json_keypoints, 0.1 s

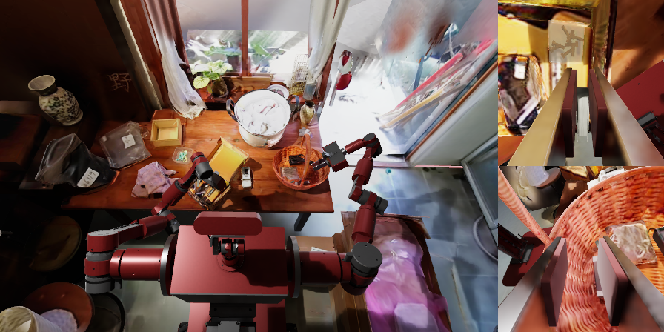R 547 -386 161, -26 82 -51, 94 9 -34, 21. L 446 122 115, 3 -14 -99, -56 -82 10, 8. Camera -160 -45 1350, 51 0 -86, 1 -100 1
{"right": {"points": [578.1, -484.4, 221.9, 528.0, -387.5, 168.1, 566.5, -383.9, 154.2]}, "left": {"points": [441.8, 139.4, 233.9, 438.1, 111.0, 116.6, 453.7, 133.9, 113.8]}}

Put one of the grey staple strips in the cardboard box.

{"right": {"points": [592.4, -467.3, 211.9, 539.8, -378.9, 146.8, 578.7, -372.4, 136.9]}, "left": {"points": [439.2, 136.8, 216.2, 439.0, 121.7, 96.8, 450.8, 137.9, 96.4]}}
